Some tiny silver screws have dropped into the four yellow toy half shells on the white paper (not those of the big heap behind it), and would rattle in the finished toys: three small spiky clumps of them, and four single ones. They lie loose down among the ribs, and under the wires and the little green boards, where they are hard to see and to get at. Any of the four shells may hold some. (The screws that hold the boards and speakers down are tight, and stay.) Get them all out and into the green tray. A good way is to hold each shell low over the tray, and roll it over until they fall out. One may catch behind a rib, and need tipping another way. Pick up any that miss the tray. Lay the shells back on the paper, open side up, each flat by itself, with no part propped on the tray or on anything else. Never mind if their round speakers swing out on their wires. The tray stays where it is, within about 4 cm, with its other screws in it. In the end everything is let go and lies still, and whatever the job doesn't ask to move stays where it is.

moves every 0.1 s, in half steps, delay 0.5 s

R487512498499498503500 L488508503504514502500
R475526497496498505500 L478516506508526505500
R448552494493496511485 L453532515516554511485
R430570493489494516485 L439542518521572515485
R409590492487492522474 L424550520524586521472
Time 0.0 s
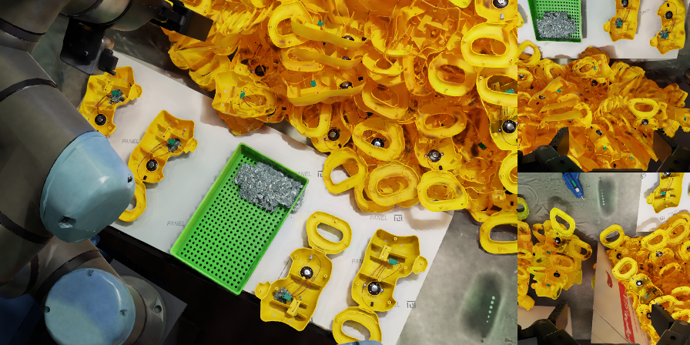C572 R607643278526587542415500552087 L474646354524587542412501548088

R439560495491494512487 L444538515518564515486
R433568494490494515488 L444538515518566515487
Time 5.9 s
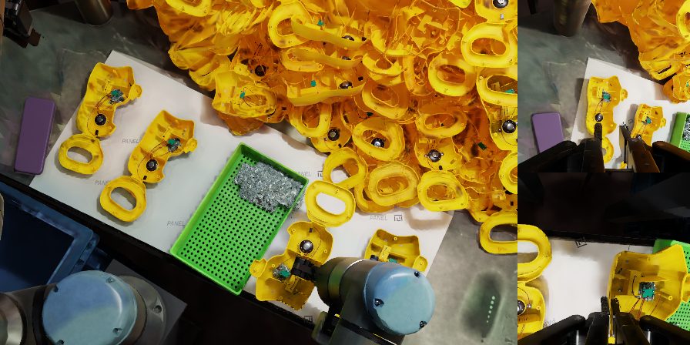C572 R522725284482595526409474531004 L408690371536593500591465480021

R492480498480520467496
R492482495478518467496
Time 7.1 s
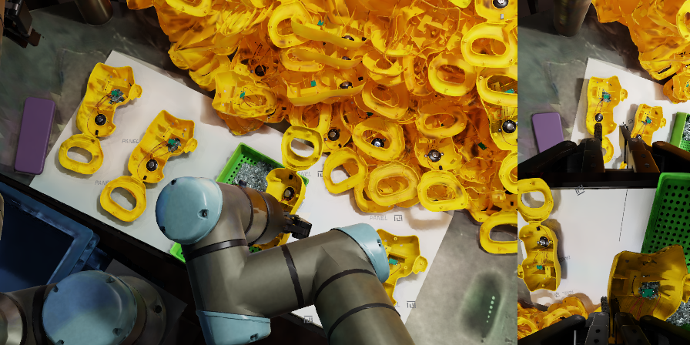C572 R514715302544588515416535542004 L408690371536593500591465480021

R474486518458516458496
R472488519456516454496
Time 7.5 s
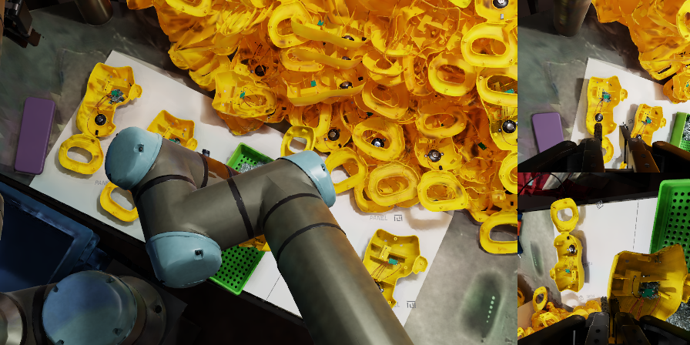C572 R511712302563577493431560540004 L408690371536593500591465480021

R466502530454508451496
R466504530452506452496
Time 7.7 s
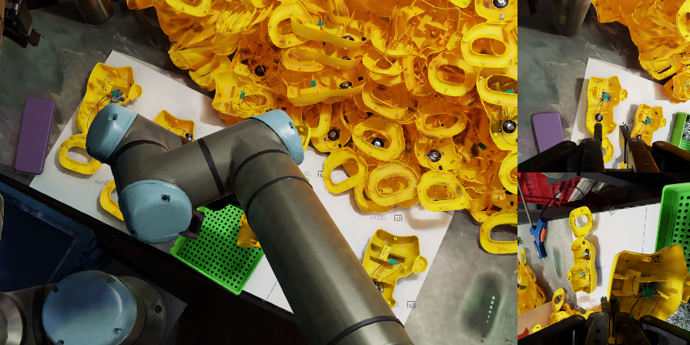C572 R509710303571567481441573535004 L408690371536593500591465480021

R468510529457504456496
R472512526462504460496
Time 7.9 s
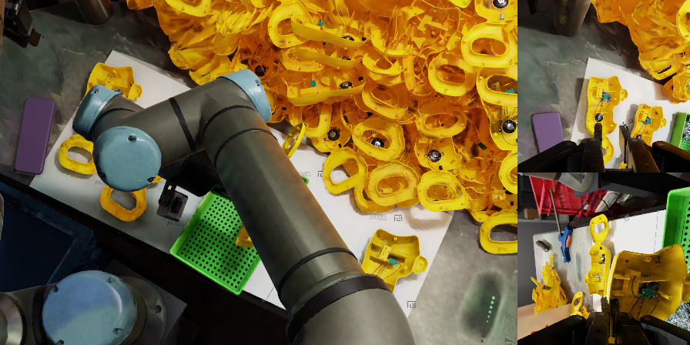C572 R506709305579552468455585527004 L408690371536593500591465480021

R479512520472502470496
R485510514480502479496
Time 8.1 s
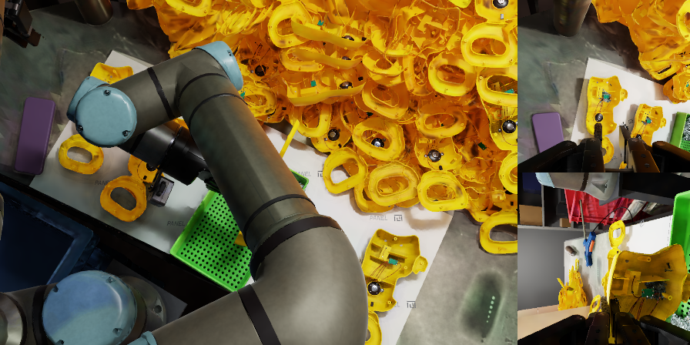C572 R503708308584534459469594515004 L408690371536593500591465480021

R491504505490500492496
R497502502
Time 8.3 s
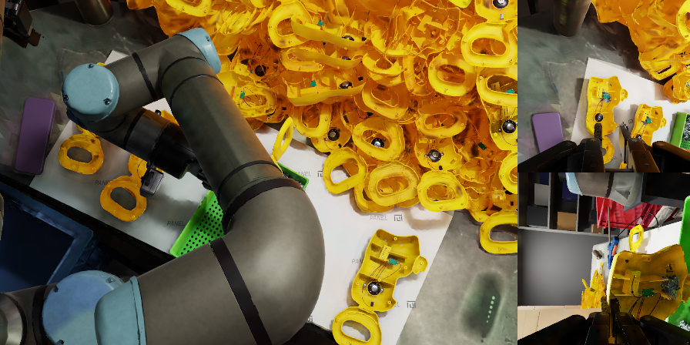C572 R501709311587514454484599500004 L408690371536593500591465480021

hold
hold
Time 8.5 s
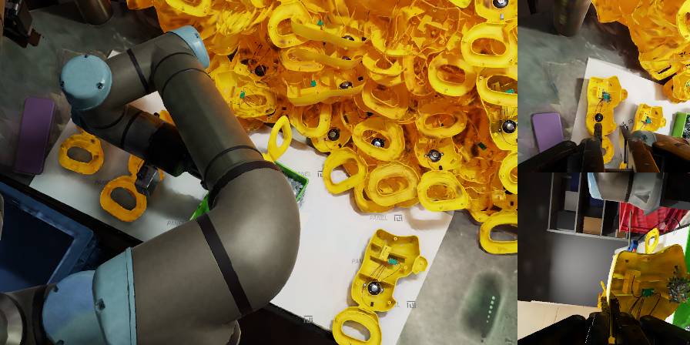C572 R498710313588498452496599489004 L408690371536593500591465480021

hold
hold
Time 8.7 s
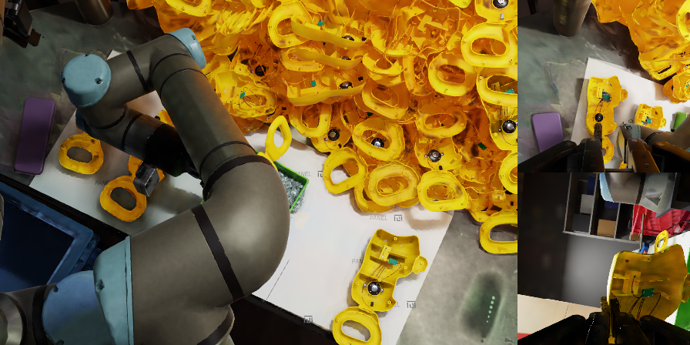C572 R497710314587490452502599484004 L408690371536593500591465480021

R503498498504500507496
R510496497508500514496
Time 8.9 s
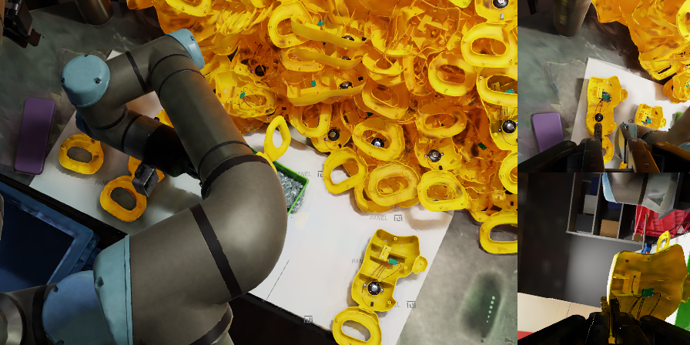C572 R497710314587489452502598483004 L408690371536593500591465480021

R520492490516500530496
R529492487519500540496
R535492481527500552496
R538496482530500557496
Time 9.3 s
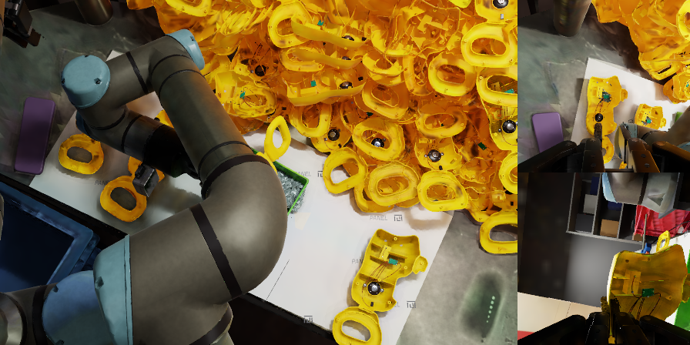C572 R497711314587490452502598483004 L408690371536593500591465480021

R540500478530500561496
R539504476530500561496
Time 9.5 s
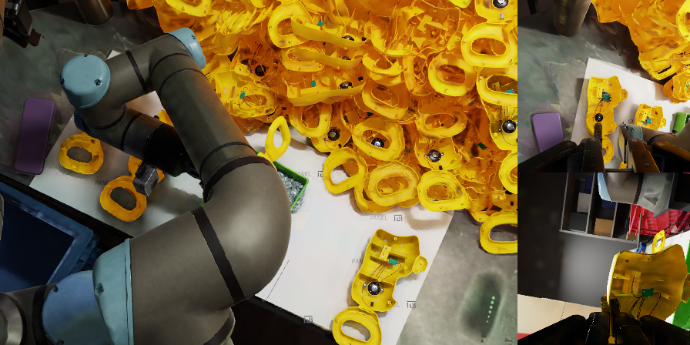C572 R498710313588496452496599486004 L408690371536593500591465480021

R540510469530500561496
R539514467530502561496
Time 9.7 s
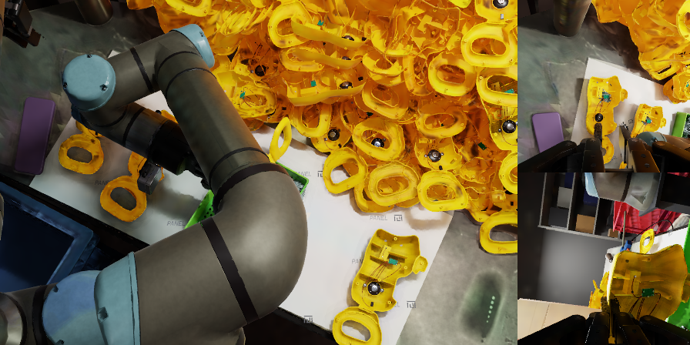C572 R501710312587512452483598493004 L408690371536593500591465480021

R540520457528502562496 L500514500
R537524452528502562496 L500528500
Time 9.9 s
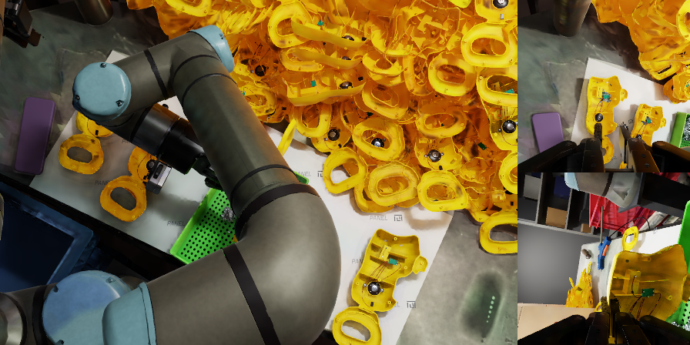C572 R504709310583533455465593502004 L408690371536593500591465480021

R537528441530504561496 L499558498
R534532437530504561496 L499576498
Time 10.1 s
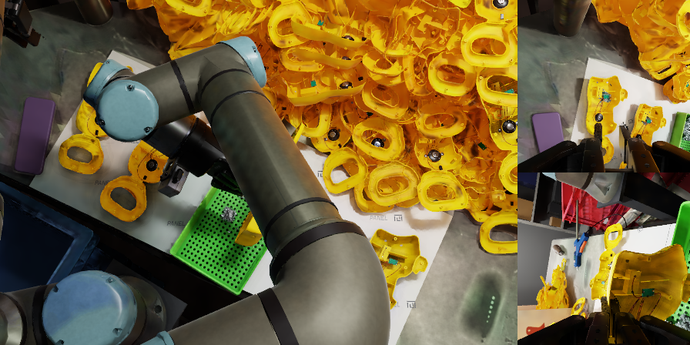C572 R508710308575552459447584511004 L408690371536593500591465480021

R533536427528506562496 L499602498
R530536421528506562496 L499614498
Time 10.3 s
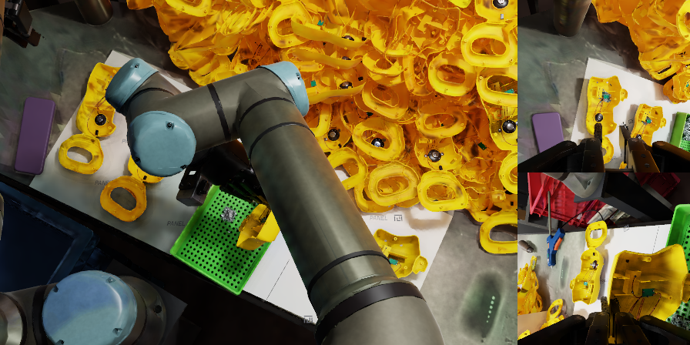C572 R511712305562570464432571519004 L408690371536593500591465480021

R526544419528508562496 L499610498
R522552421530508561496 L499598498
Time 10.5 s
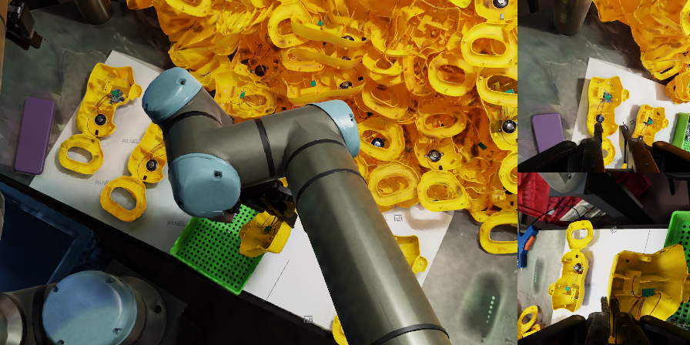C572 R515714300546584471419554525004 L408693371536593500591465480021

R515574432527508556496 L501570497
R511590444524508548496 L501552497
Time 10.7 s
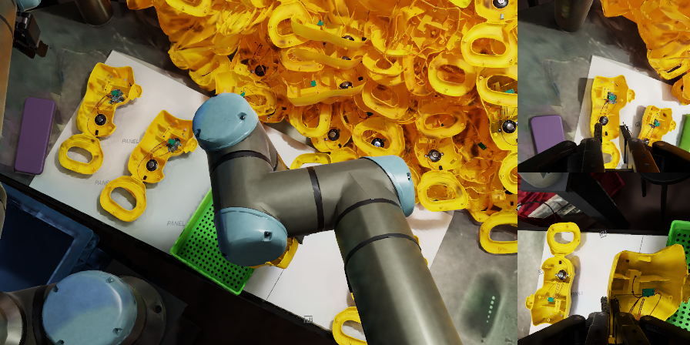C572 R518717294528593479411534530004 L408701371536593500591465480021

R505586469516504530496 L501524497
R502572487509502515496 L500512500
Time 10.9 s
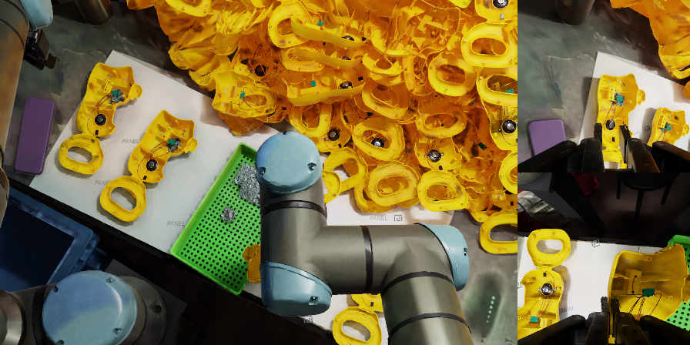C572 R520720286509599487407513535004 L408711371536593500591465480021

R499546498
R499532498
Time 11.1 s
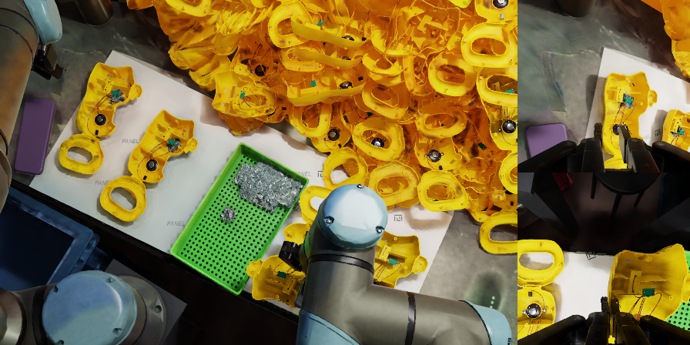C572 R522726279489599496408491537004 L408720371536593500591465480021

R500514500501500502516
R498508501501500502516
